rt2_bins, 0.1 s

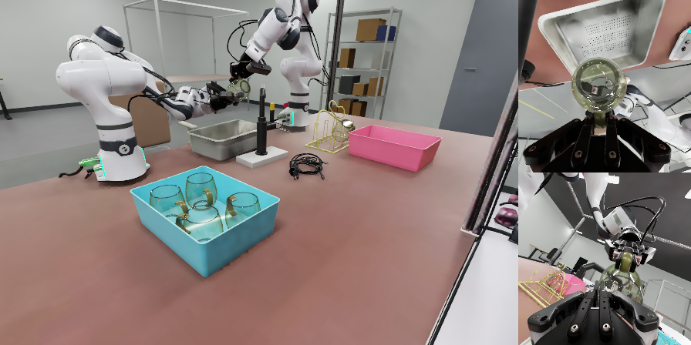R 10 46 254, 90 28 32, 11 -87 47, 7. L -8 21 320, -69 -12 -71, -3 -98 19, 17. Camera 990 -823 429, -64 65 -40, 71 70 1

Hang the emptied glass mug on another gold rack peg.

0 128 128 128 128 128 128 127 128 128 128 127 128 129 254
